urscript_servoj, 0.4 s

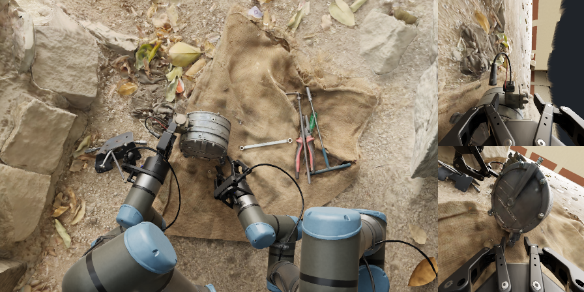R joints -20 -118 -147 27 48 22, 441 -7 53, 78 14 -60, 41 -85 34, 47. L joints -74 -124 -137 51 41 -66, 575 119 154, 77 -55 -32, 25 -19 95, 80. Camera 352 33 1439, 11 -3 -99, -25 -97 0
servoj([-0.3469, -2.0574, -2.5597, 0.4682, 0.8331, 0.3810]) # right
rq_move(120) # right
servoj([-1.2921, -2.1660, -2.3916, 0.8815, 0.7134, -1.1476]) # left
rq_move(23) # left

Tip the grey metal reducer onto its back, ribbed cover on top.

servoj([-0.3697, -2.1069, -2.5305, 0.5109, 0.8376, 0.3489]) # right
servoj([-1.3080, -2.2000, -2.3629, 0.9229, 0.7216, -1.1740]) # left
rq_move(22) # left
